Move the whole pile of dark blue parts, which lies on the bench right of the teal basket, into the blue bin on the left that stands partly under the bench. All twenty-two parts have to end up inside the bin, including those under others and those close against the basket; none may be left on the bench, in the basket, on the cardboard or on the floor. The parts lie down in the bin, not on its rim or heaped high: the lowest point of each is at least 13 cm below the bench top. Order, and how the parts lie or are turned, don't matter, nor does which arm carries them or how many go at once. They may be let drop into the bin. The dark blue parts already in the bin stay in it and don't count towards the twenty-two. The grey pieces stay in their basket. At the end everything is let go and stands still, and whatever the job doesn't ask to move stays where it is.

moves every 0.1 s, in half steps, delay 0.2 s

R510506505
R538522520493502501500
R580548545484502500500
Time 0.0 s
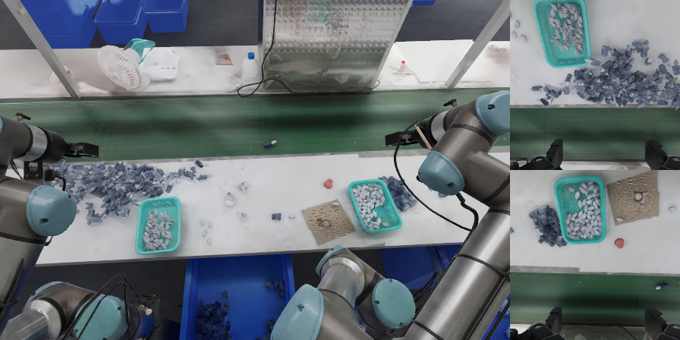C556 R602655374499587549400502495088 L381656368500588548400501498088

R627582570473504499500
R674620594465504498500
R708664607457504499500
R670640587465504498500
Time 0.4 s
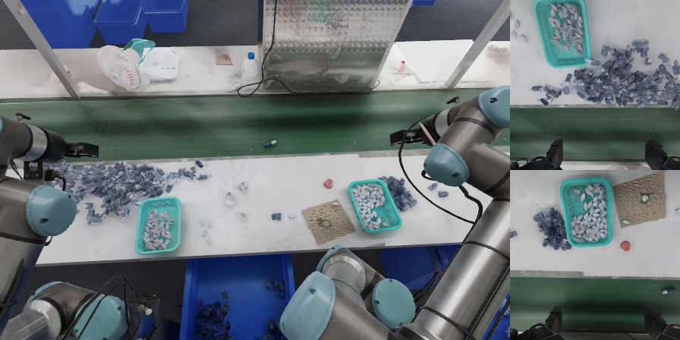C556 R612662380499590543400501496088 L381656368500588548400501498088

R681674588462504498500
R685704582457502499500
R645668563466502500500
R652698560463500500500
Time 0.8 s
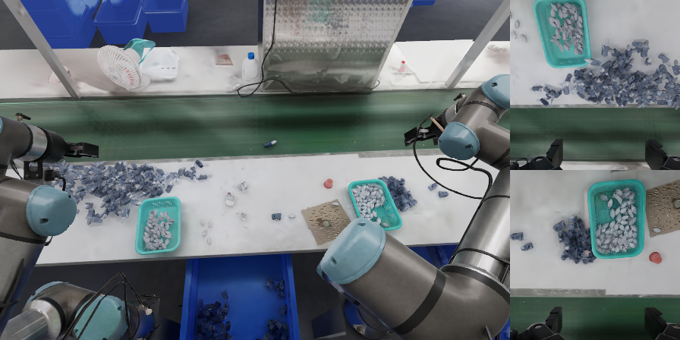C556 R634681391500596527400501498088 L381656368500588548400501498088

R648714551463500500500
R615672537472500500500
R608678532472498500500
R592664522474498501500
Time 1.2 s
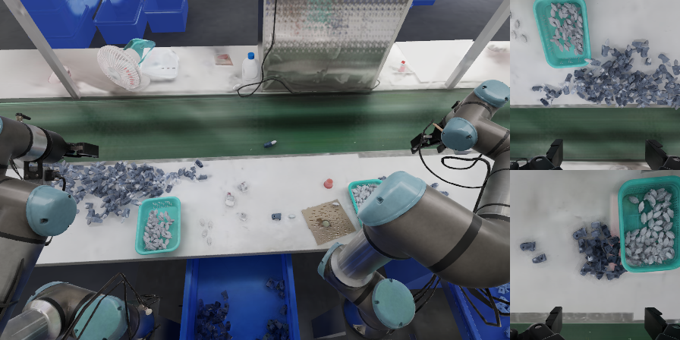C556 R653705398500599512400501498088 L381656368500588548400501498088

R574638516479498500500
R550598510484498500500
R531560505490500501500
R518532503
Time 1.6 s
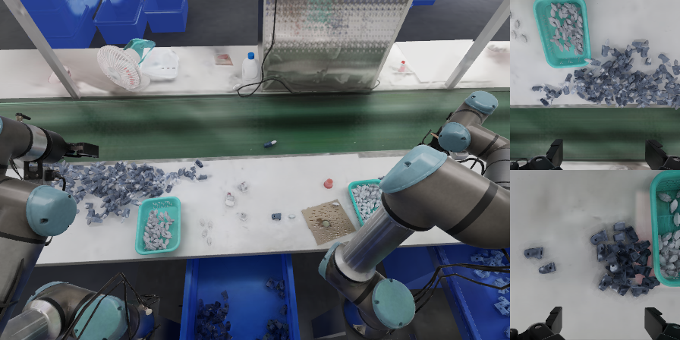C556 R663723401500600502400500497088 L381656368500588548400501498088

R510516502
R506508500
R504502502
hold
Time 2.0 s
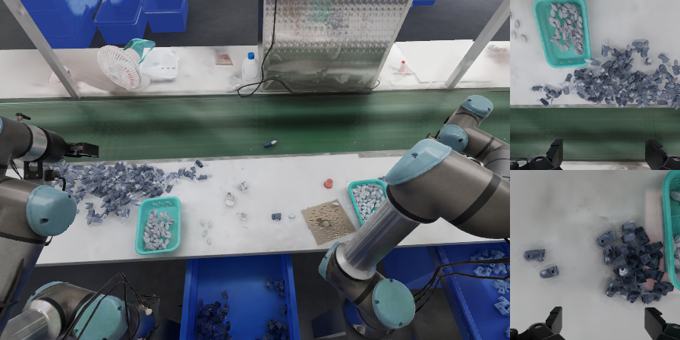C556 R664727401500600500400500497088 L381656368500588548400501498088

hold
hold
hold
hold
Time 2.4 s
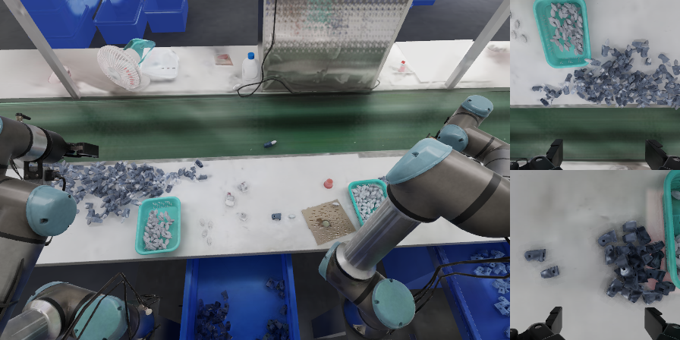C556 R665727401500600499400500497088 L381656368500588548400501498088

hold
R499500498500498500500
R503502497500494500500
R507506496500488500500
R513508494500478500500
R519514492500470500500
R526518491500462500500
R532522489500454500500
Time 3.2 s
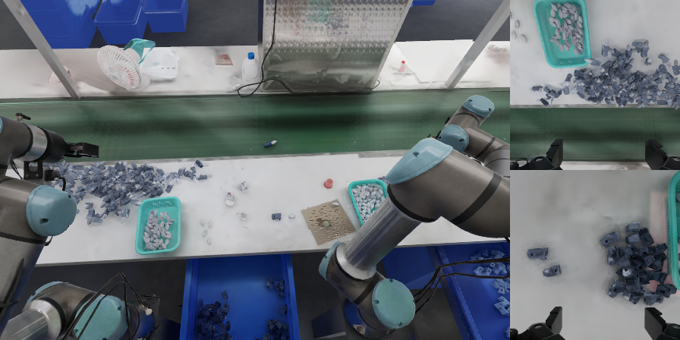C556 R666727401500600500400500491088 L381656368500588548400501498088

R537526488500446500500
R541528484500438500500
R544530481500432500500
R547532478500428500500
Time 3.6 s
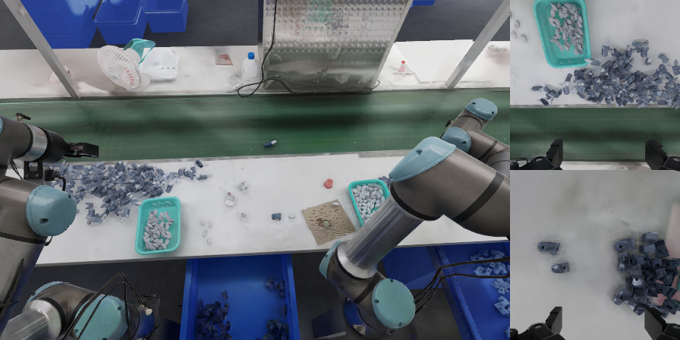C556 R670730399500600500404500472088 L381656368500588548400501498088

R549534477500424500500
R552536477500422500500
R552536475500420500500
R552538475500418500500
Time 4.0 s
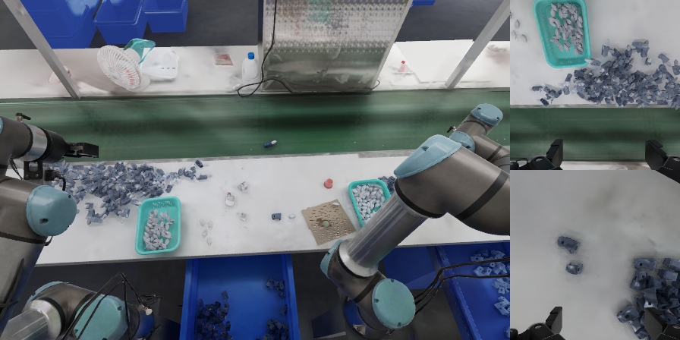C556 R676733397500600500417500444088 L381656368500588548400501498088

R553538473500418500500
R552538472500418500500
R551536473498420501500
R548536473498422501500
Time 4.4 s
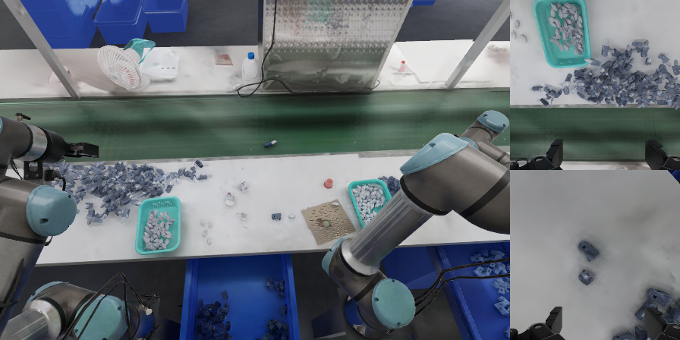C556 R682737394500600500440500420088 L381656368500588548400501498088

R545534473498426501500
R543530474500430500500
R542528475500436500500
R536526478500442500500
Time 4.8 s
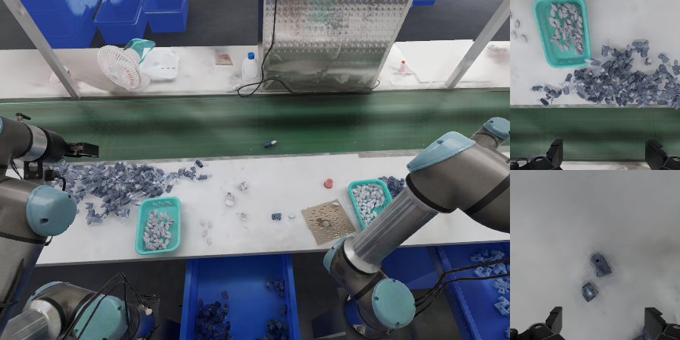C556 R688741391500600500469500405088 L381656368500588548400501498088

R532524479500448500500
R524522482500456500500
R520518486500464500500
R514514488500474500500
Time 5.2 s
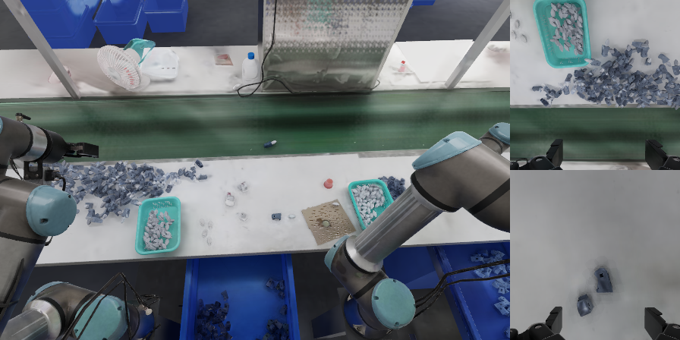C556 R692744388500600500492500400088 L381656368500588548400501498088

R509510492500484500500
R505508496500490500500
R500506497
R499504498
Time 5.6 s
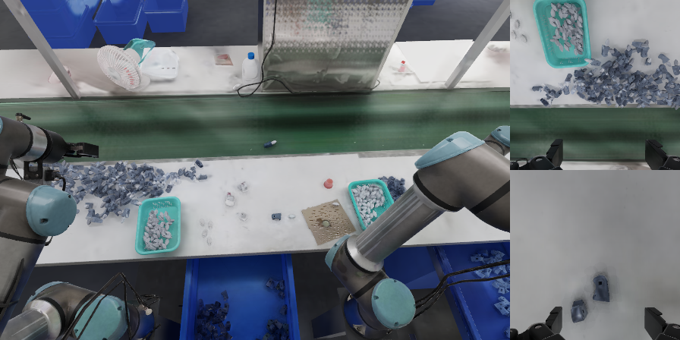C556 R694745387500600500502500400088 L381656368500588548400501498088

hold
hold
hold
hold
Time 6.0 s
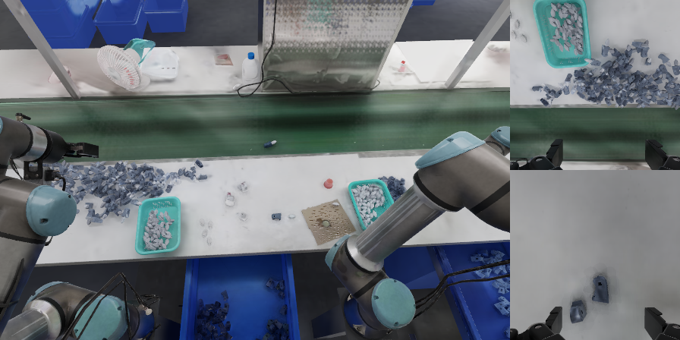C556 R694745387500600500504500400088 L381656368500588548400501498088

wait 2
R508500501500502500460
R514502501500502500460
R520504502500502500460
R524504501
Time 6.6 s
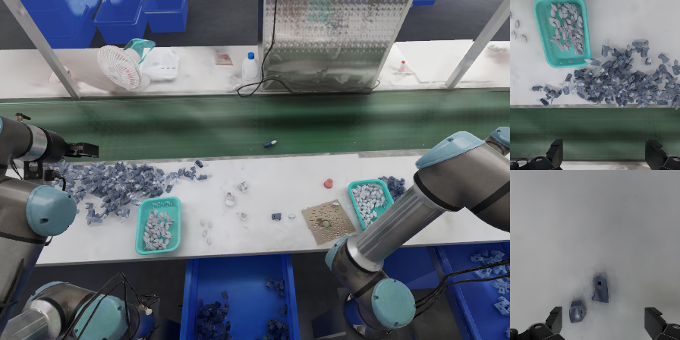C556 R694746387500600500503500400088 L381656368500588548400501498088

R520510502500500500468
R514516501500500500483
R508524501500500500493
R507530502500500500493
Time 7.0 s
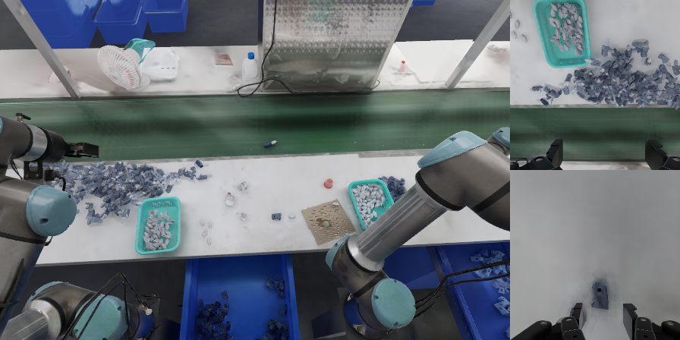C556 R696747387500600500503500400048 L381656368500588548400501498088

R504534502
R502538499
R502540499
R500542500
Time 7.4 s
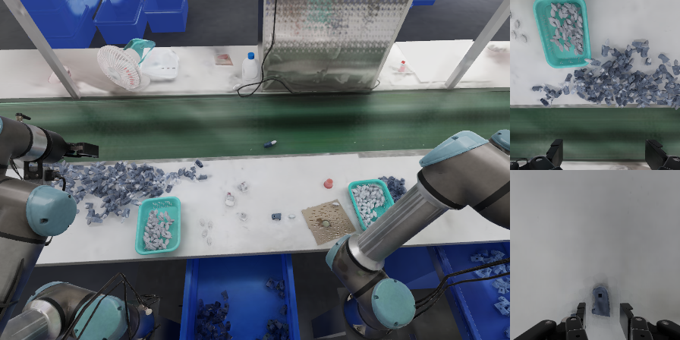C556 R697751387500600500503500400041 L381656368500588548400501498088

R500542500
R500542500
R500536500
R500530500
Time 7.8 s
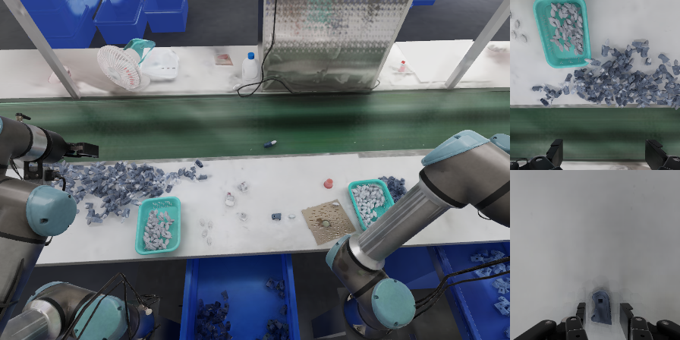C556 R697756387500600500503500400041 L381656368500588548400501498088

R500520500500500500460
R500512500500500500460
R500506500500500500460
hold
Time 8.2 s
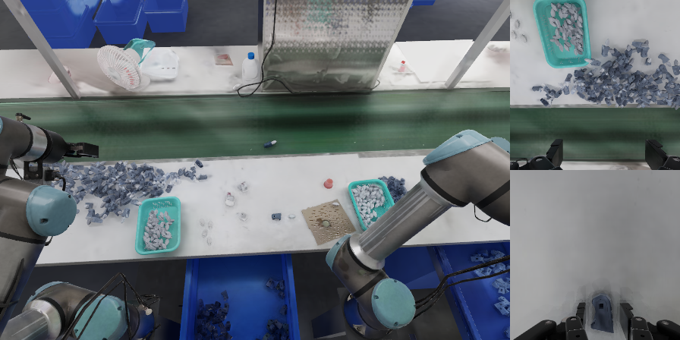C556 R697759387500600500503500400040 L381656368500588548400501498088

R500500500500500500475
R500500500500500500476
R500500500500500500476
R500500500500500500476
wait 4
R500452500
R500406500
R500360500
R504324502
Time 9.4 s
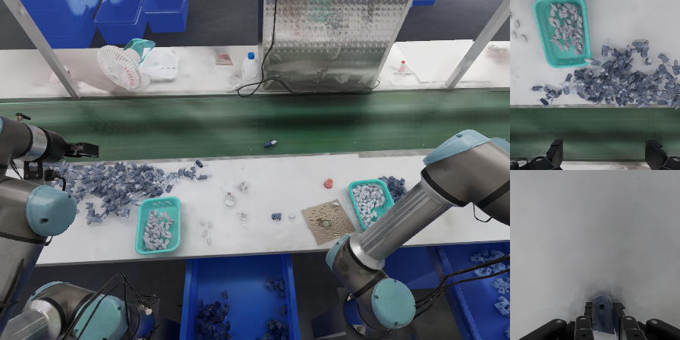C556 R697758386499600499503499400025 L381656368500588548400501498088

R501356502
R479370500
R455384499
R455414499
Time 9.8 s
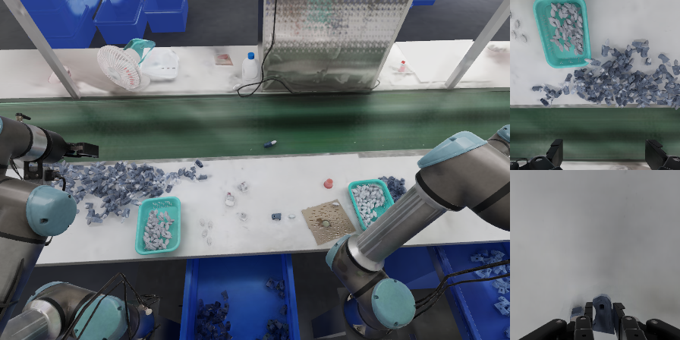C556 R697740387500600499503499400025 L381656368500588548400501498088

R463438500
R477462501
R487480500
R493488501
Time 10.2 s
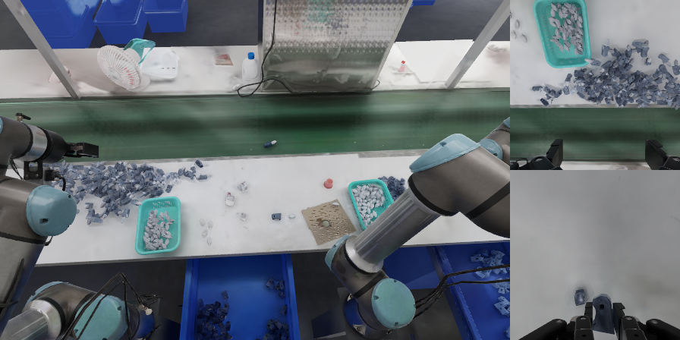C556 R692731386500600500503500400025 L381656368500588548400501498088

R496492501
R496494501
R498496501
hold
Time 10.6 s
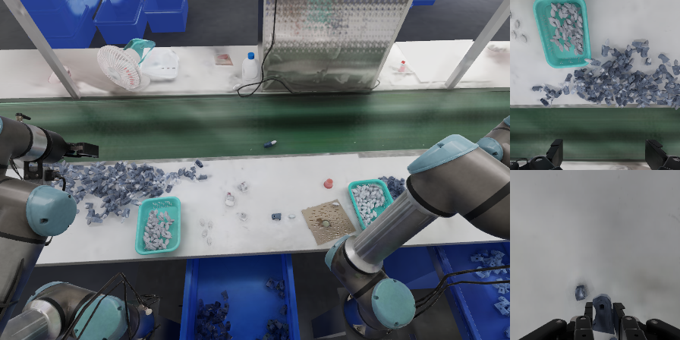C556 R691730386500600500503500400025 L381656368500588548400501498088

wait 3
R494502505500498500490
R473504518500494500490
R440506537500490500490
R396510559500482500490
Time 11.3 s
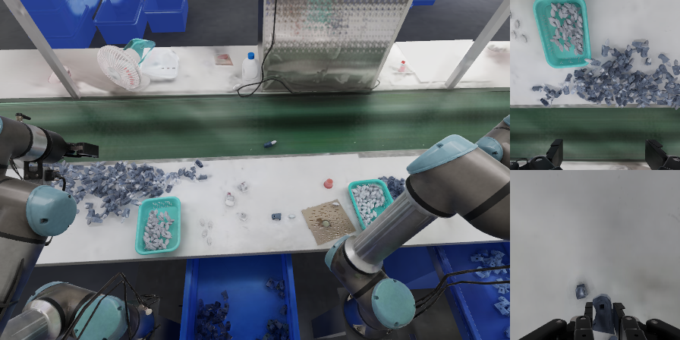C556 R691729387500600500503500400025 L381656368500588548400501498088

R346512580500476500490
R296514593500468500490
R247518601500462500490
R293516577500468500490
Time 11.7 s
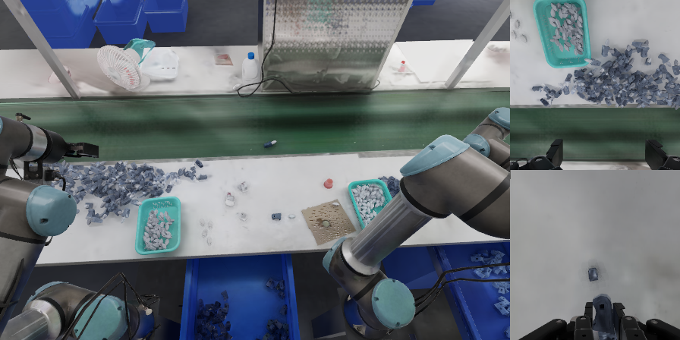C556 R677731395500600500511500401025 L381656368500588548400501498088

R261518570500464500490
R225522559500458500490
R275518543500466500490
R232520530500460500490
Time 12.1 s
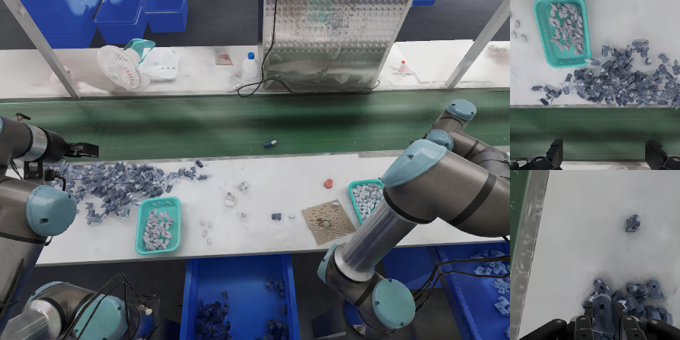C556 R649733405500600500526500403025 L381656368500588548400501498088

R299516515500470500490
R252520500500462500490
R205524476500454500490
R254520475500462500490
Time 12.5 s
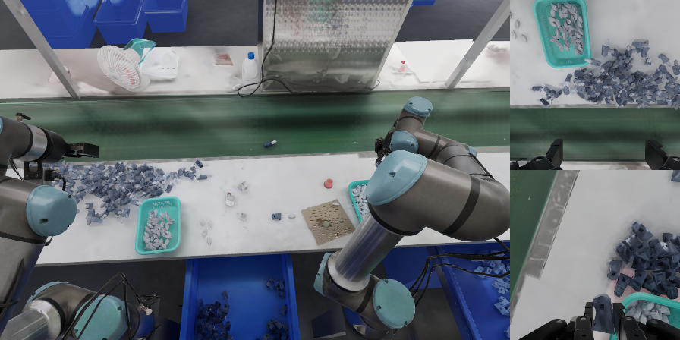C556 R620735409500600500540500408025 L381656368500588548400501498088

R214524446500454500490
R290518452500466500490
R253524421500458500490
R225528384500452500490
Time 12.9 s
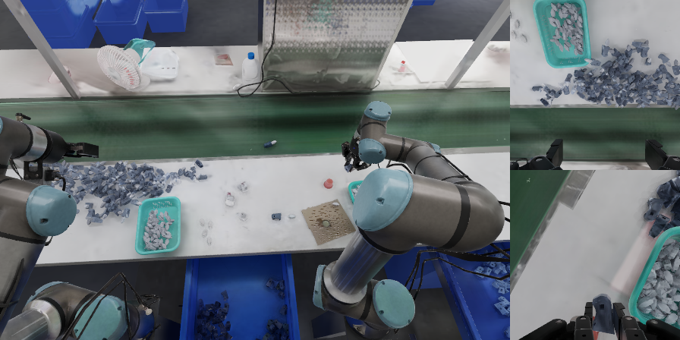C556 R588737405500600500556500417025 L381656368500588548400501498088

R275524397500460500490
R254528360500454500490
R323520390500466500490
R304524354500458500490
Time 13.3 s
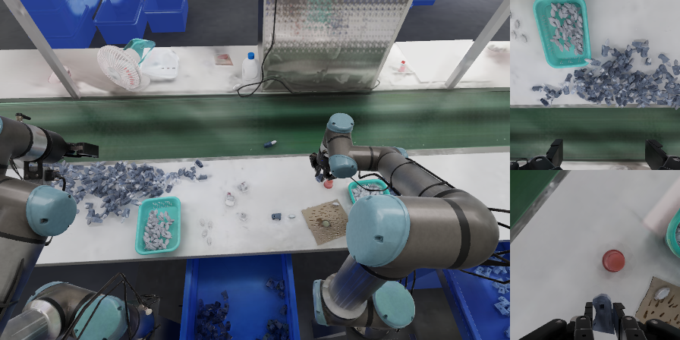C556 R558740394500600500569500428025 L381656368500588548400501498088

R294528318500452500490
R336524345500460500490
R333528314500456500490
R343530292500454500490
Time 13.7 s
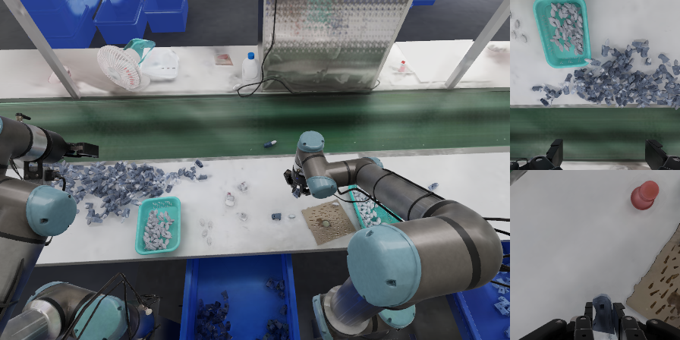C556 R534743376500600500581500441025 L381656368500588548400501498088

R380524329500462500490
R387526307500460500490
R401526299500458500490
R412528284500456500490
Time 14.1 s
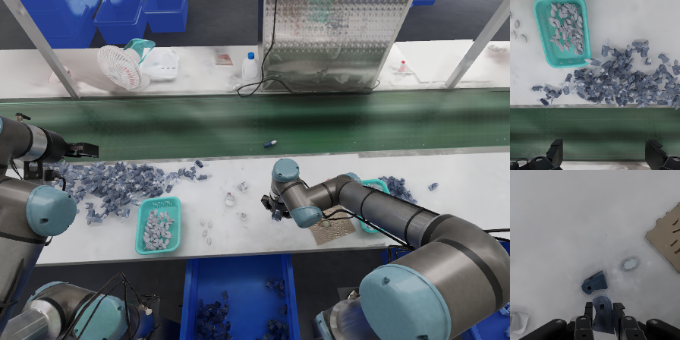C556 R517746354500600500590500456025 L381656368500588548400501498088

R426528282500456500490
R445526298500460500490
R463524322500464500490
R477518357500472500490
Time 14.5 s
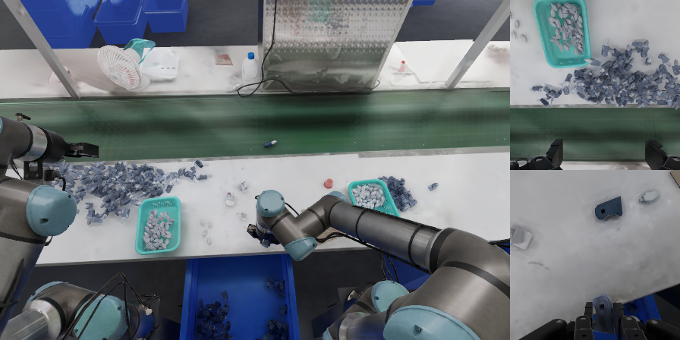C556 R506749329500600500596500473025 L381656368500588548400501498088

R488514395500480500490
R493510433500486500490
R496506461500492500490
R499504480
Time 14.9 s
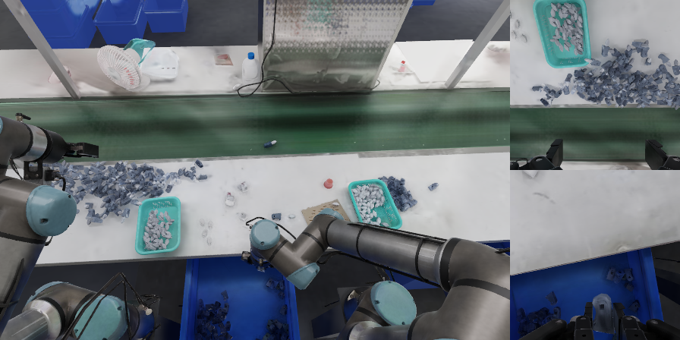C556 R504751313500600500599500484025 L381656368500588548400501498088

R499502490
R502500496
hold
hold
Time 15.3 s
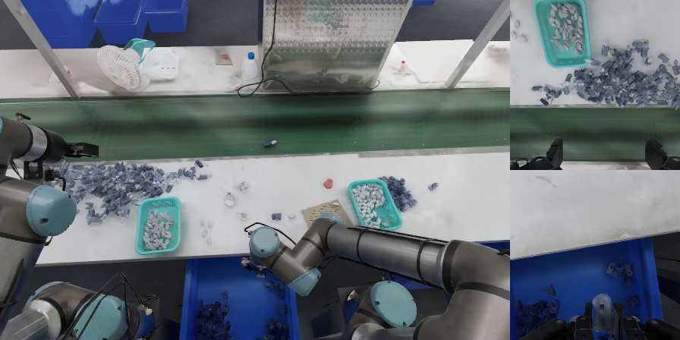C556 R503752311500600500599500486025 L381656368500588548400501498088

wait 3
R500496500500500500516
R500490500500500500516
R498492501500500500516
R498492501500500500516
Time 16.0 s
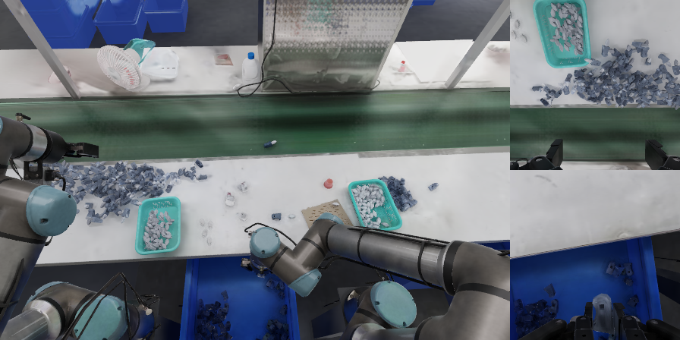C556 R504752310501600500599499486025 L381656368500588548400501498088

R497494503501500502510
R497496503
R498498501
hold
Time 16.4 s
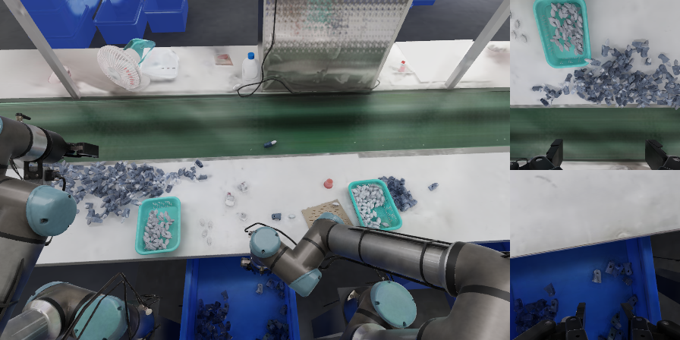C556 R504751310501600500599499486041 L381656368500588548400501498088

hold
hold
R501498507500502500500
R501496526499506498500
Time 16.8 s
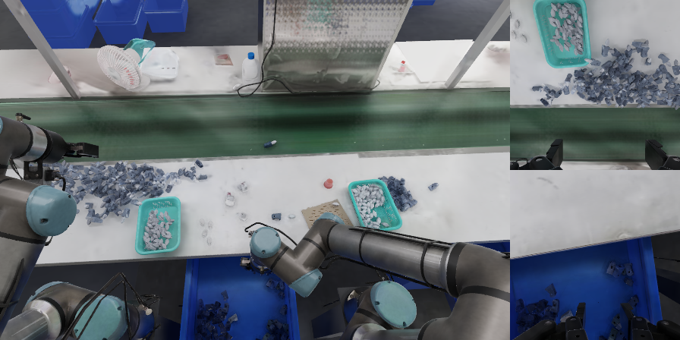C556 R504751310500600500599500486041 L381656368500588548400501498088

R504494554499510498500
R509490592499518498500
R520486629500524500500
R534482668500532500500
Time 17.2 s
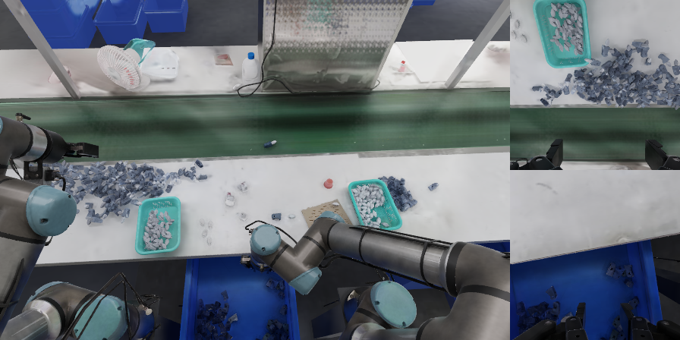C556 R504750314500600500599500483041 L381656368500588548400501498088

R555478702500538500500
R582476734500544500500
R572480688500534500500
R599480704500538500500
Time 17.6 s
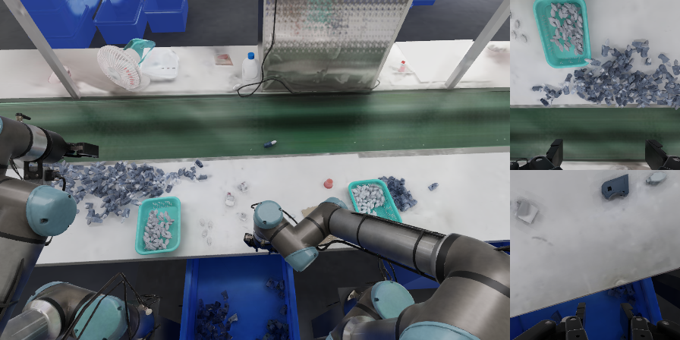C556 R508748335500600500595500470041 L381656368500588548400501498088

R632478718499542498500
R613482677497536500500
R653480698497542500500
R695478710498546501500
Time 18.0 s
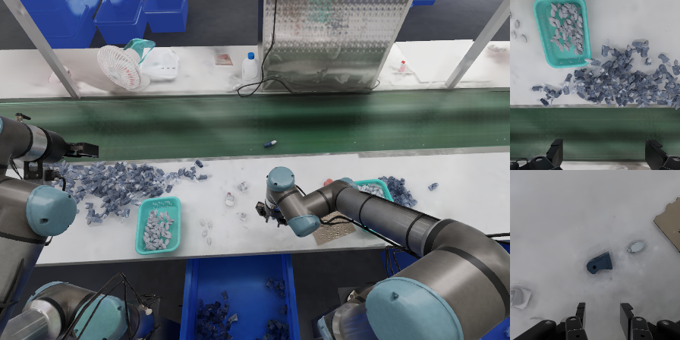C556 R520745360500600500589500455041 L381656368500588548400501498088

R665482667500538500500
R713480679500544500500
R664486626500532500500
R715484638500540500500
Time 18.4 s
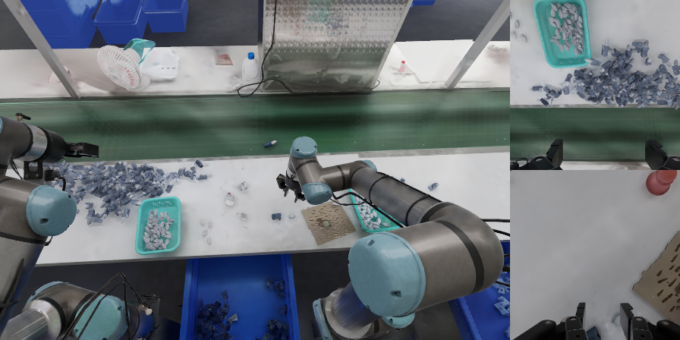C556 R540743382500600500580500440041 L381656368500588548400501498088

R768482641500546500500
R728486612500538500500
R776484607499544498500
R708488570497532500500
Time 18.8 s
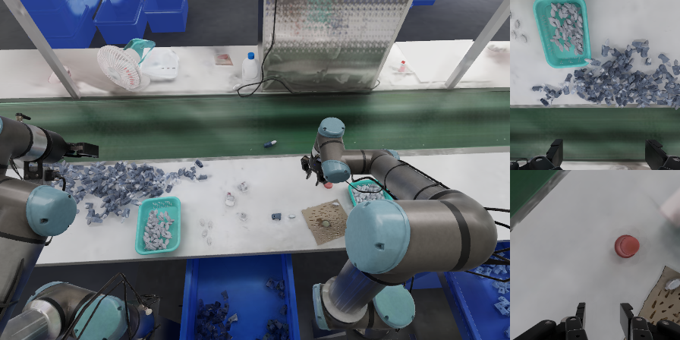C556 R566740399500600500569500428041 L381656368500588548400501498088

R757488563497538500500
R698490542498530501500
R751490534500536500500
R794488517500542500500
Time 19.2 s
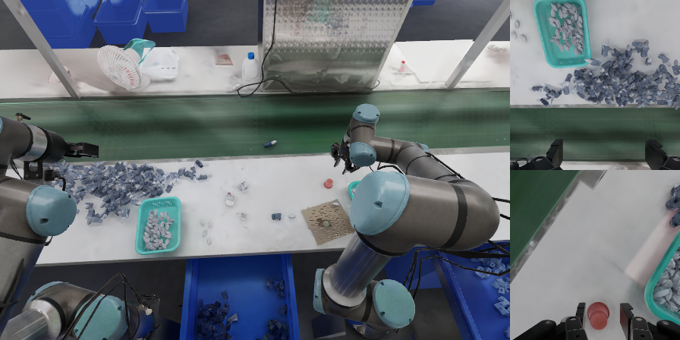C556 R594739408500600500557500418041 L381656368500588548400501498088

R745490508500534500500
R775490488500538500500
R703492483500528500500
R728492467498532501500
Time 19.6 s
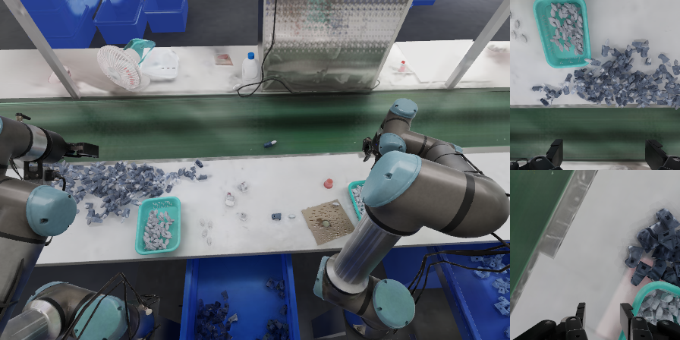C556 R625737411500600500544500410041 L381656368500588548400501498088

R747492449498534501500
R700494455498528501500
R708494440500528500500
R700496431500528500500
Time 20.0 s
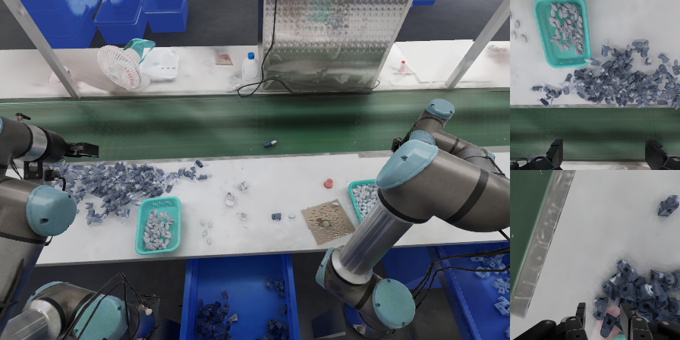C556 R652736407500600500532500405041 L381656368500588548400501498088

R692496424500526500500
R669496428500524500500
R628498441498518501500
R583500459498512501500
